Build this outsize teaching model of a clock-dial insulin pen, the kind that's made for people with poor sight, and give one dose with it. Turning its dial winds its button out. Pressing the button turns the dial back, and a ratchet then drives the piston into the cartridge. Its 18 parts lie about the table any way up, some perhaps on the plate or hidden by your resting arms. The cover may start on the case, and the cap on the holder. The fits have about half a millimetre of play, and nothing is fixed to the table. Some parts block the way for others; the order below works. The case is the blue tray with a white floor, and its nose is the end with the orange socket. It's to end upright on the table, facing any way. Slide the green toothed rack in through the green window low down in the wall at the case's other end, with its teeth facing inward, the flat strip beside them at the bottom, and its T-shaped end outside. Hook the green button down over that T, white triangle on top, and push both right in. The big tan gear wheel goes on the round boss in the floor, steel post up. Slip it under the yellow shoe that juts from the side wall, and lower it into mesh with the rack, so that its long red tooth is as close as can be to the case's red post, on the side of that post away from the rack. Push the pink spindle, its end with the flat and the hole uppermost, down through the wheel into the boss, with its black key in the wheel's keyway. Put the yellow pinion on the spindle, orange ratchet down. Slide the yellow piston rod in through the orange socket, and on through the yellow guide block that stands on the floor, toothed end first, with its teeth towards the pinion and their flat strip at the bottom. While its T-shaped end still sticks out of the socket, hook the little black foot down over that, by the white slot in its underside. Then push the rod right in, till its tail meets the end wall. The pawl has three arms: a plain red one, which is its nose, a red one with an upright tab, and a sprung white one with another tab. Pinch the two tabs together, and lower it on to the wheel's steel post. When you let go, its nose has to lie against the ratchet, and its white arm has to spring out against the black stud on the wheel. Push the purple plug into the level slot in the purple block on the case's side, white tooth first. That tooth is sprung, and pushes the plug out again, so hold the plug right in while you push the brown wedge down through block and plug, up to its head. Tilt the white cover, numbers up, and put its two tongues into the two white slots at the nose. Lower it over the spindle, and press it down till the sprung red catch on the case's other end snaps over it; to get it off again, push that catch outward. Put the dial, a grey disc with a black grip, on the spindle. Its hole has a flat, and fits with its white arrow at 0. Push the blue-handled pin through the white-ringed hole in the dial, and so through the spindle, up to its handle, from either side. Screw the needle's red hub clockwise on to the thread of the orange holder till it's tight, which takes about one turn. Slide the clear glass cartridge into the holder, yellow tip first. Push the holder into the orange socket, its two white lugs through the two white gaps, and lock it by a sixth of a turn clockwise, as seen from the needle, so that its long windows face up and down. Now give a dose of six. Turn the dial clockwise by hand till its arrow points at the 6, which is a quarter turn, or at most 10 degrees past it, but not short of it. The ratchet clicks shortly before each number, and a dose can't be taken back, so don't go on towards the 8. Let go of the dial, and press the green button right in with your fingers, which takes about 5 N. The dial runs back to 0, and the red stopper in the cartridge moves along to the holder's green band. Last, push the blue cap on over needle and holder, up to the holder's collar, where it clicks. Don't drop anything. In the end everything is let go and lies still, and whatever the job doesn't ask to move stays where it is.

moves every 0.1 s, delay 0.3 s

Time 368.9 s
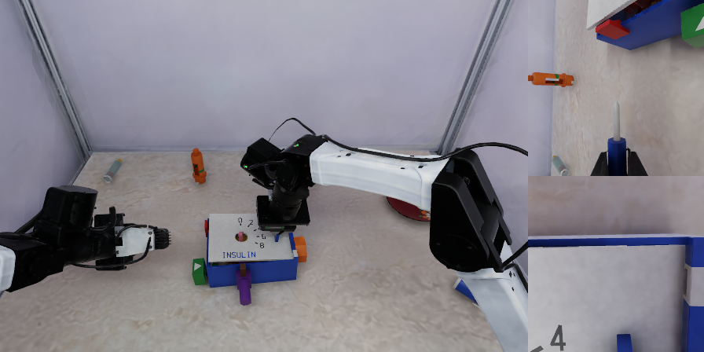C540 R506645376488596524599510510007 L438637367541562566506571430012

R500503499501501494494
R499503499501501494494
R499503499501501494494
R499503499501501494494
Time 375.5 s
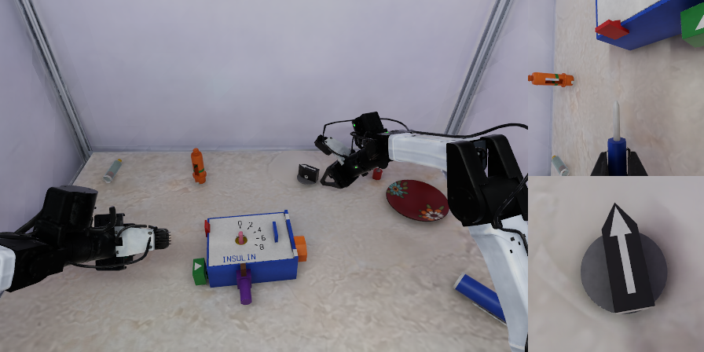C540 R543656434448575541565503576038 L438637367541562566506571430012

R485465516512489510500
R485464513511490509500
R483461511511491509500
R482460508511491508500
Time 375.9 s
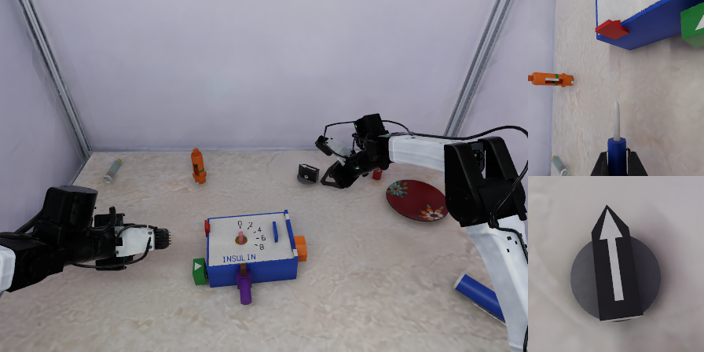C540 R544657436446573541562502578038 L438637367541562566506571430012

R482459507510492508500
R482460507510492508500
R482460507510492508500
R483462507509493508500
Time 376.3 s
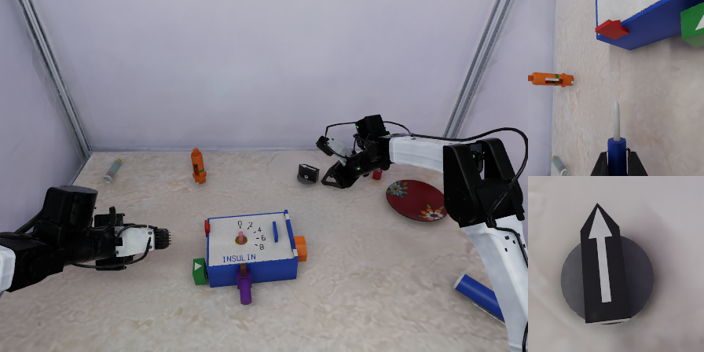C540 R544658437445573541561502579038 L438637367541562566506571430012

R487468505507494507500
R491476502505496505500
R495484500503497503500
R497488499
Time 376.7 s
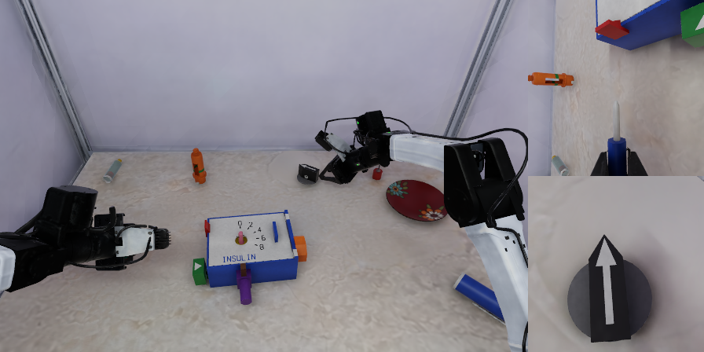C540 R542653439440568542558500582038 L438637367541562566506571430012

R500490499
R501491500
R502492500
R501496500
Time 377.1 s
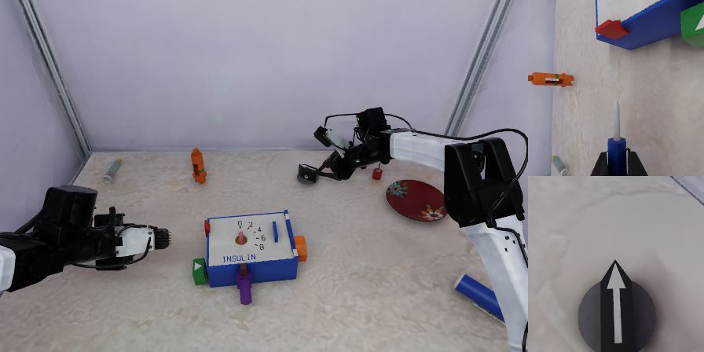C540 R540651439436565542555500584038 L438637367541562566506571430012

R501502499
R501507499
R502507499
R501507499
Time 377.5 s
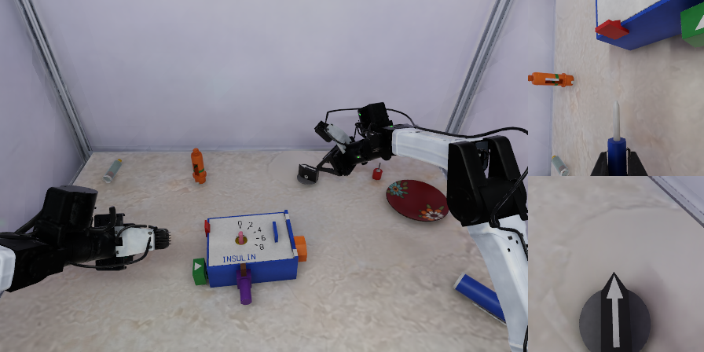C540 R540647440436563543555499584038 L438637367541562566506571430012

R501507499
R501507498
R501507499
R501507499
R501507499
R494513503
R487518506
R484521509499499499500
R481525509
R482527506497499499500
R486526504497500499500
R489522503
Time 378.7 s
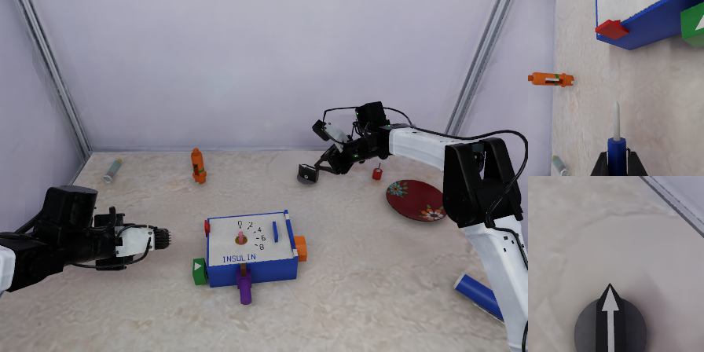C540 R538647442436563544554497584038 L438637367541562566506571430012

R491519504
R491518504
R490518505
R490520504497501500500
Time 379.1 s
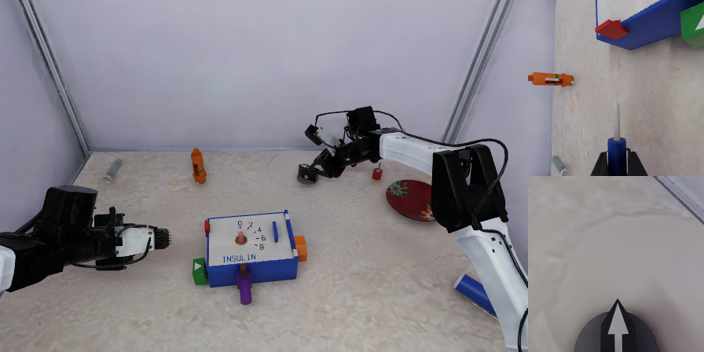C540 R534651443435563542553497585038 L438637367541562566506571430012

R491519502497501500500
R494517500497501500500
R496515498497501500500
R496514499497501500500
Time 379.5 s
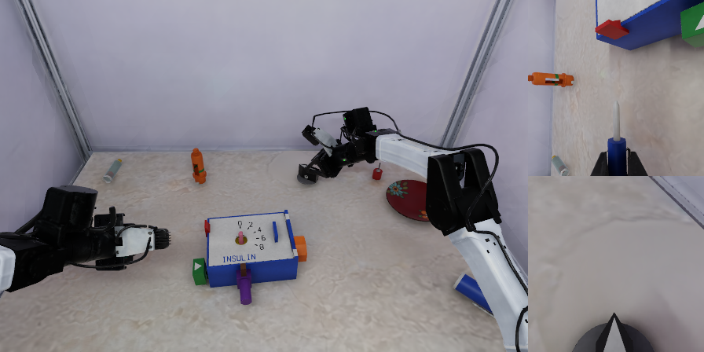C540 R533653445435563543553497585038 L438637367541562566506571430012

R496514499497501500500
R496514499497501500500
R497513499
R497509499
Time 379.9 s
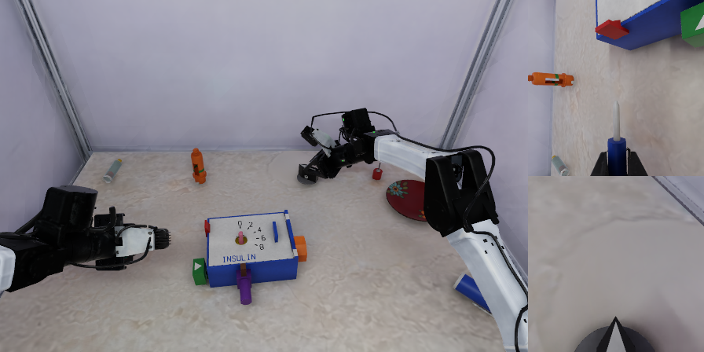C540 R532653445435563543553497585038 L438637367541562566506571430012

R499503500
R500497502
R500495502
R501496502
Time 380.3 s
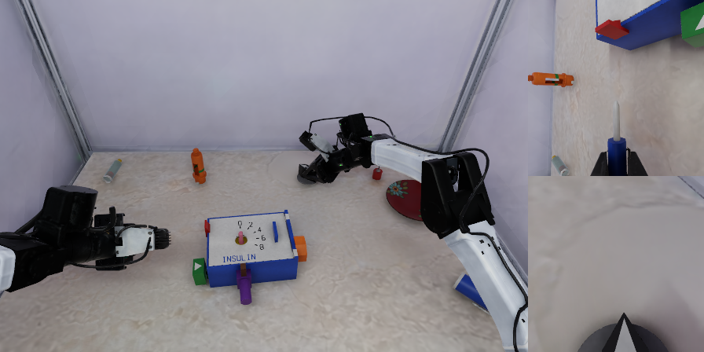C540 R531658444436564541554500584038 L438637367541562566506571430012

hold
hold
hold
hold
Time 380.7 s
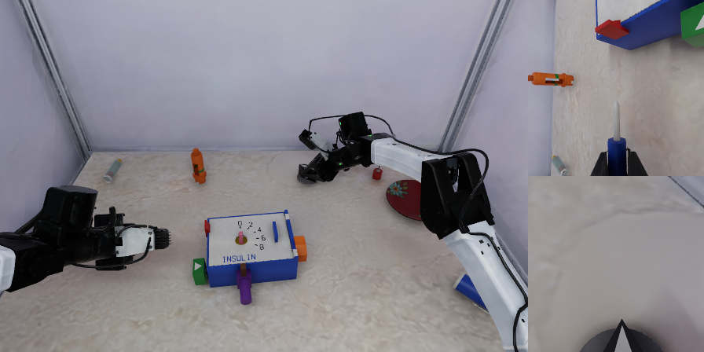C540 R531656445435564542554499584038 L438637367541562566506571430012

R501501500500500499494
R501501500500500499494
R501501500500500499488
R500500500500500500488
R500500500501500500488
R500499501501500500488
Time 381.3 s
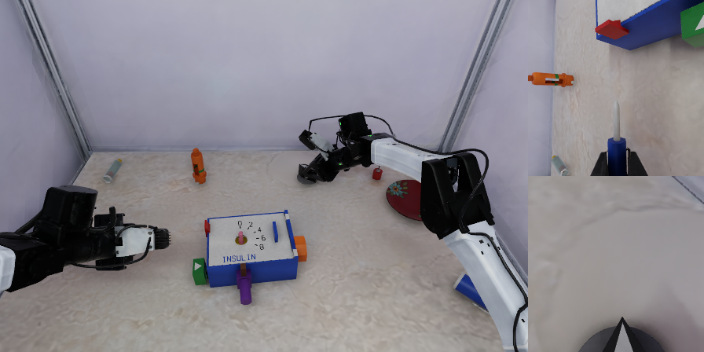C540 R531657445436564542554500584031 L438637367541562566506571430012

R500500500501500500489
R500499500501500500494
R500500500501500500494
R500500500500500500494
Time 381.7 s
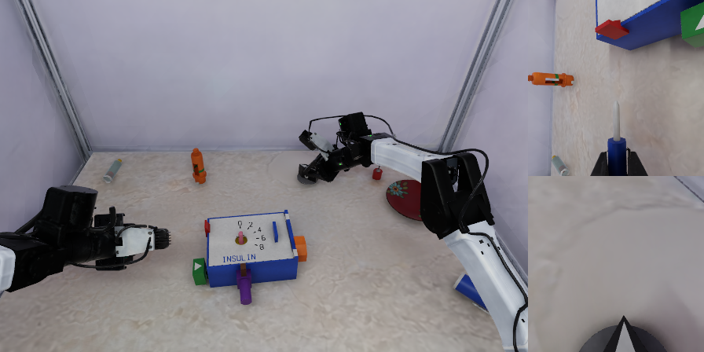C540 R531657445436565541554500584020 L438637367541562566506571430012

R500500500500500500504
hold
hold
R499485499 L490500500
